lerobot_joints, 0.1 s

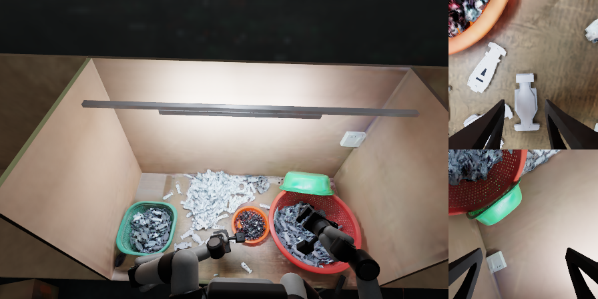R joints 49 67 125 -142 25 -41 -84, 277 -264 418, 77 1 -64, 33 85 41, 89. L joints -14 48 -65 -144 -41 80 -62, 273 42 44, 4 -21 -98, -99 -15 -1, 42. Camera -91 66 1234, 63 -1 -77, 1 -100 2
{"right_j1.pos": 48.7, "right_j2.pos": 67.0, "right_j3.pos": 125.4, "right_j4.pos": -142.4, "right_j5.pos": 25.0, "right_j6.pos": -41.3, "right_j7.pos": -84.0, "right_grip.pos": 99, "left_j1.pos": -14.0, "left_j2.pos": 47.8, "left_j3.pos": -64.9, "left_j4.pos": -144.3, "left_j5.pos": -40.7, "left_j6.pos": 80.3, "left_j7.pos": -61.8, "left_grip.pos": 47}

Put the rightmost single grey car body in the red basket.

{"right_j1.pos": 48.7, "right_j2.pos": 67.0, "right_j3.pos": 125.4, "right_j4.pos": -142.4, "right_j5.pos": 25.0, "right_j6.pos": -41.3, "right_j7.pos": -84.0, "right_grip.pos": 99, "left_j1.pos": -12.7, "left_j2.pos": 47.5, "left_j3.pos": -64.4, "left_j4.pos": -143.8, "left_j5.pos": -40.8, "left_j6.pos": 80.1, "left_j7.pos": -60.8, "left_grip.pos": 48}
